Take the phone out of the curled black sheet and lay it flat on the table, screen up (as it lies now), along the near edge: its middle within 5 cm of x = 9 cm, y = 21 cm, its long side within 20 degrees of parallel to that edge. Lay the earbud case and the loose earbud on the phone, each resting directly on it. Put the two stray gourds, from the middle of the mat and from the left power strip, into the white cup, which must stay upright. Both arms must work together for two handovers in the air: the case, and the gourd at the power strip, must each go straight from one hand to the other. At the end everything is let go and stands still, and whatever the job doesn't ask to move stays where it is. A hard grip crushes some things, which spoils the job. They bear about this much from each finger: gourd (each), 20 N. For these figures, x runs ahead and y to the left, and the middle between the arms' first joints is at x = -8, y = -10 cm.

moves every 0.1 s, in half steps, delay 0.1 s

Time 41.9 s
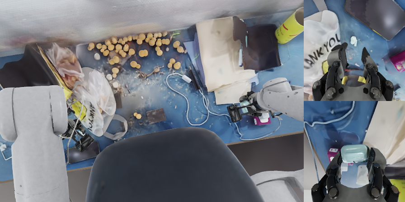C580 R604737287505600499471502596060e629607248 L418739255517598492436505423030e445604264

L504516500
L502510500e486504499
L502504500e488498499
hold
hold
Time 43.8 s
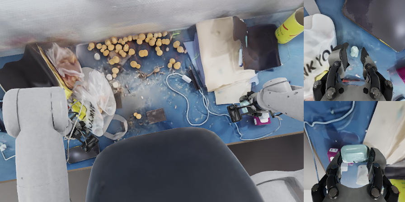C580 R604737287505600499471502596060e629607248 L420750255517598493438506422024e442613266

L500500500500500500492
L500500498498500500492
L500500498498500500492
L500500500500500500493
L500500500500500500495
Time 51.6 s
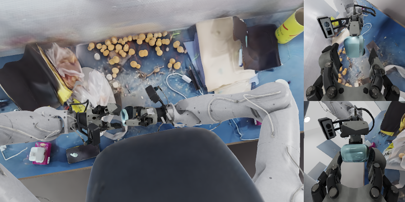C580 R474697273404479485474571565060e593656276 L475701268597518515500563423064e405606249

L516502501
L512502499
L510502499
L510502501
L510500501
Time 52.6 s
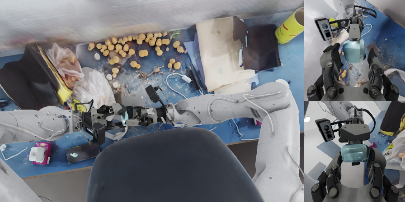C580 R474697273404479485474571565060e593656276 L478701268597518515500563422053e407607250

L502500500500500500488
L502500500500500500488
L500500498500500500488
L500500498500500500494
L500500500498500500494
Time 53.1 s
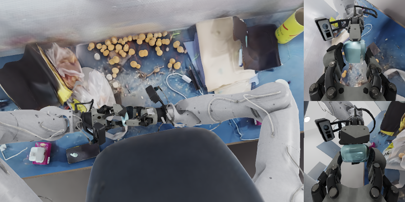C580 R474697273404479485474571565060e593656276 L479701268597518515501563422047e407607250

L500500500498500500494
L500500500500500500504
hold
hold
R500500502500500500518
R500500502500500500518
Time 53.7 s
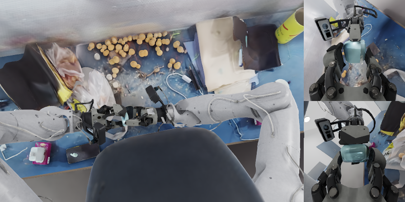C580 R474697273404479485474571565065e593656276 L479701268597518515500563422047e406606250

R514504503500500500513 L478500496498498504500
R528508504 L457500489496496506500
R540514505502500496500 L449512484489490517500
R546518504502500494500 L454526477484484525500
R542520505503500486500 L460528475484482527500
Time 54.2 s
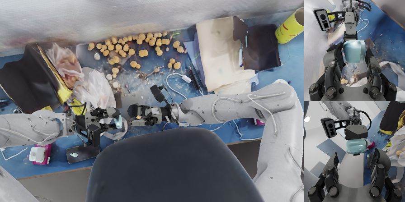C580 R481699274403481484476572565077e597653275 L469705264592533521499556417047e407601248

R534524503506500477500 L464530473484482527500
R520518504508500475495 L464530475482482529500
R512516503508502475495 L464530475482482529500
R508514501508500475492e524468496 L464528475484482527500
R506514500506500473492e524470496 L464530473482482527500
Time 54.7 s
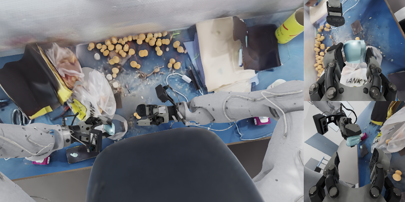C580 R485704274401502484490571570071e603646275 L461712258578556528500544410047e411593247

R504510504506502475492 L464530473482482527500e535476509
R504510500508500475492 L464528475484484527500e535480511
R506512500508500475492 L464530473482484529500
R506512500506500475492 L464530473482482529500
R506512500506500475492 L466530473484484527500
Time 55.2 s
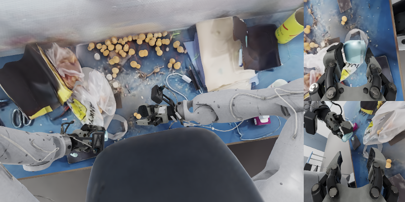C580 R485708275404525486507567574057e606639275 L452719251556578528506529405047e418589249

R504512500508500475492 L466530473484484527500
R504512500508500475492 L466530473482482527500
R504512498506500475492e502482500 L468528472482482525500
R504512498506500475492e500486502 L468530472484484527500
R504512500506500475492 L468532472484484527500
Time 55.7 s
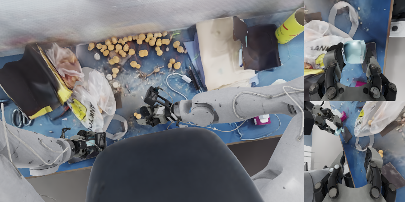C580 R487713275414550490524558578042e605632277 L441727243526594521517517403047e424589253

R502512500508500475492 L472530470482484525500
R500510498508498475495 L470530470482484525500
R502510496506498475500 L470538472482484525500
R502512498508500475500 L468546472484484525500
R502512496508498475500 L478552480489490517500
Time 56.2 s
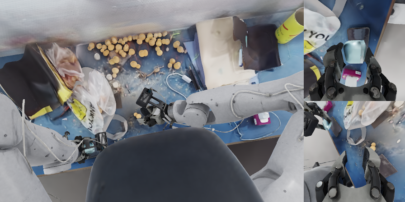C580 R488717276426567494536547581037e601628279 L434735237503600509528508404047e428595257

R502512496506498475500 L489554483495496508500e508562527
R502512498506498475500e473492512 L493550490e506556522
R500512496508498475500e469496512 L497544490
R500512496506500475500 L500530496
R500512494506498475500 L502520498
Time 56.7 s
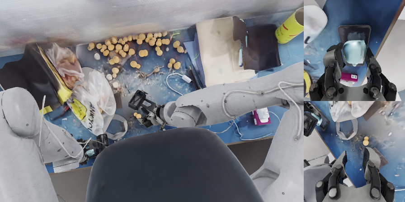C580 R489721276445584499546531583037e592624282 L432747234499600506529506405047e429606262

R500512498508498475500 L500512502
R502512500508500475500 L500506502
R502514498506500475500 L500502502500498500514
R500514498506498475500 L500502502500498500514
R500518500508498475500 L500476502500498498510
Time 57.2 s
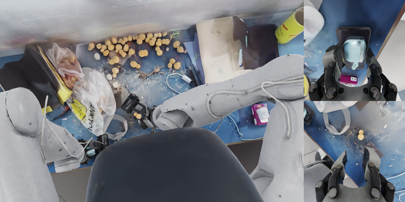C580 R491725276465594505552515584036e579622285 L432747234499600506530506405059e428605261

R498522502508500475500 L498450500
R496530500504500480500 L480436506503500492500
R492534501503498486500 L466436507505500486500
R496534500503498488500 L458442505505498488500
R498534502501500492500 L458450505507498485500
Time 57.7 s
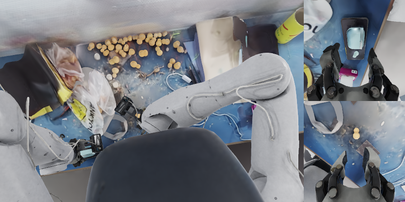C580 R490731277478597509553504585036e568623286 L428734235508599508530505405060e425595256

R496532500500500494500 L458460505505498486500
R498528502 L458470505503498490500e484476479
R498522500 L466476507505498492500
R500514500 L480486502504498496500
R498514500 L484488501502500496500
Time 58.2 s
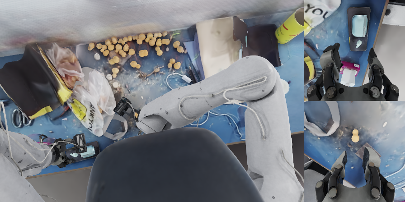C580 R489736277481598509554503584036e563626286 L420727235518598512532505405060e421588251

R496516502 L486488503502500494500
R498518502e484502499 L482488503502500494500
R498516500e482498497 L486490503
R500512502 L486490503502498496500
R498512504 L488490503
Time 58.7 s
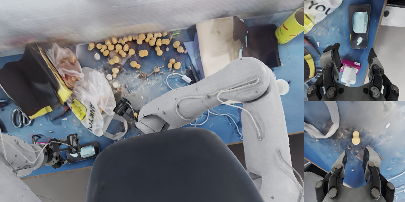C580 R488740278480598509553503584036e561627286 L418724235524596512532504405060e419587249

R498512502 L486490501502500496500
R500512500 L490492503
R500508500 L492496503
R502504500
hold
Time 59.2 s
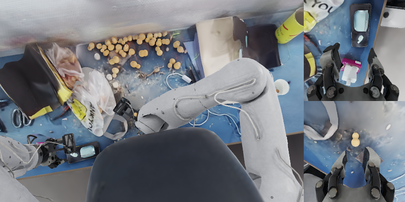C580 R488741278481598509554503584036e560628286 L416723236525596513531505405060e418586248

hold
R496520504
R490538507502502500500
R490544507
R490540503
R492530503
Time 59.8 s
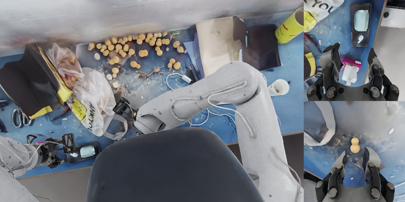C580 R486748280481598510554502584036e558632285 L416723236525596513531505405060e418586247

R496522500
R498512500500500498495
R500506500500500498495
R500502500500500500494
R502502498500500500494
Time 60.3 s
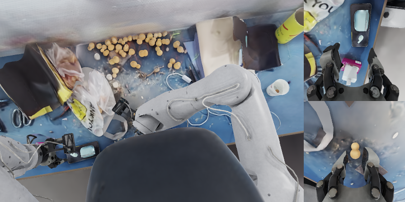C580 R485751280481598510554502584031e556635285 L416723236525596513531505405060e418586247

R502502500500500500494
R502502500500500500494
R502500500500500500494
R500500500500500500494
R500500502500500500494
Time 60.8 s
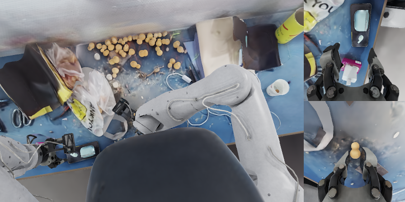C580 R485751280481598510554502584022e556635285 L416723236525596513531505405060e418586247

R500500502500500500494
R500500500500500500495
R500500500500500500495
R504480498500500500507
R508462495
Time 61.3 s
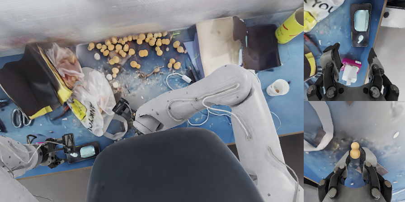C580 R486750280481598510554502584021e557633285 L416723236525596513531505405060e418586247

R514436499
R520420500
R523412510
R525414514
R523422518
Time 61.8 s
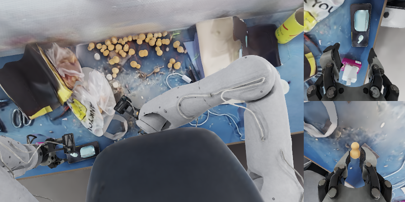C580 R492730280481598510554502584021e565620285 L416723236525596513531505405060e418586247

R519430515
R517440513
R515448511
R509470507
R502488504
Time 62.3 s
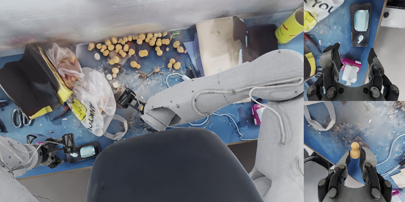C580 R495719283481598510554502584021e572610284 L416723236525596513531505405060e418586247

hold
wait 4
R509500515500504498500e506496500
R541502561502512496500e528488496
R591502621505524492500e557478488
R648496673507534489500e585470478
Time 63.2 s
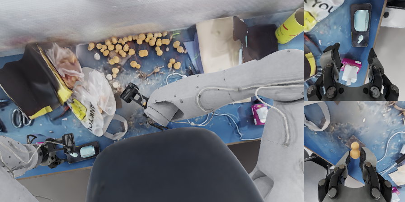C580 R503719293485598511560500580021e579608282 L416723236525596513531505405060e418586247

R704486697507542489500e606466464
R762476695505550488500e623470451
R675482615503534492500e578484466
R697478589502536494500e579490456
R770478572496540494500e603494434
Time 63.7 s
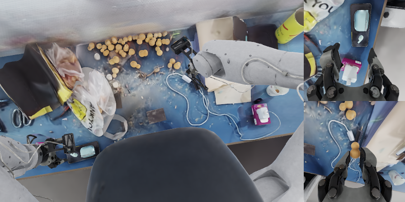C580 R551716328496599515581495559021e601602273 L416723236525596513531505405060e418586247

R715484556500536494500e578498448
R705492510496532498500e572508444
R753502473486534501500e587518427
R798518437484544499500e596532412
R737532404482536503500e578540420
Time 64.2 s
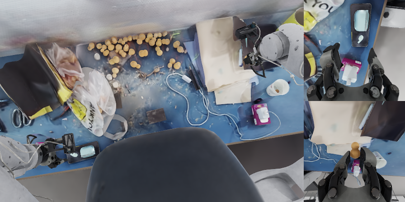C580 R616715329502600506595496531021e621605258 L416723236525596513531505405060e418586247

R679538396482528505500e561542431
R622536410485520507500e542536449
R570526441490512505500e524524470
R528512476498506500500e509510487
R508502495
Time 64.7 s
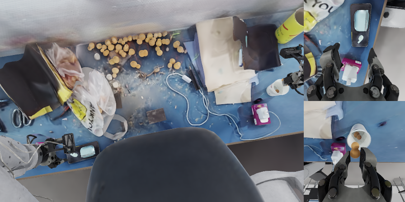C580 R644722310498600495599503517021e631612246 L416723236525596513531505405060e418586247

hold
hold
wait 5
R500518500
R500536500
R500548494
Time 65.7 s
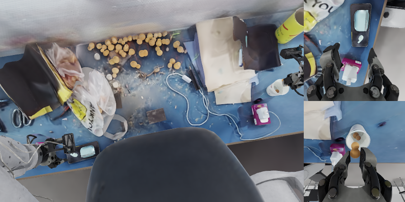C580 R644725311499600496599502517021e631613247 L416723236525596513531505405060e418586247

R500550494
R500546494
R500540496
R500528498
R500518498
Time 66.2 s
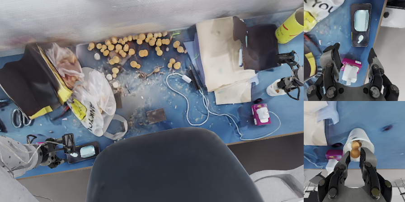C580 R644736310499600495599502516021e630617251 L416723236525596513531505405060e418586247

R498510500
R498506502
R498502502500500500514
R498500502500500500507
hold
